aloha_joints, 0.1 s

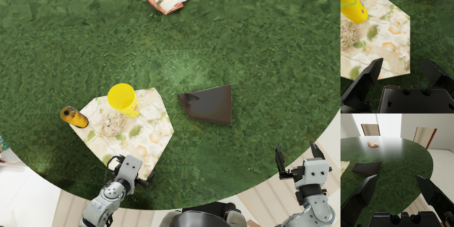R joints -27 -8 -32 -50 -24 72 67, 308 -204 160, 93 27 -26, 27 -96 -2, 82. L joints 20 52 41 -51 -71 73 2, 185 220 47, 60 -19 -78, -31 -95 0, 81. Camera 145 24 866, 27 16 -95, 19 -97 -11
[0.349, 0.904, 0.710, -0.890, -1.243, 1.281, 0.033, 0.99, -0.472, -0.132, -0.554, -0.868, -0.423, 1.256, 1.167, 1.00]

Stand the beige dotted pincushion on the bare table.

[0.370, 0.926, 0.751, -0.831, -1.173, 1.228, -0.064, 1.00, -0.472, -0.132, -0.554, -0.868, -0.423, 1.256, 1.167, 1.00]
